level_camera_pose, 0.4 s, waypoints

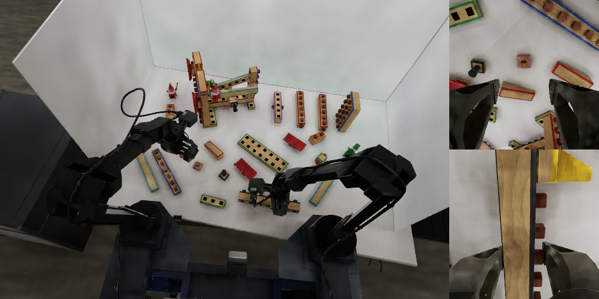R 199 952 324, 1 100 2, 20 -2 98, 43. L -138 827 452, 13 99 8, -86 7 50, 54. Camera 996, 1 87 50, 100 -1 0
R550738331501600502520498598043 L466707363513599508414507550054

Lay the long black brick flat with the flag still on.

R548713352497590543496457590000 L489695364548586483439546564054
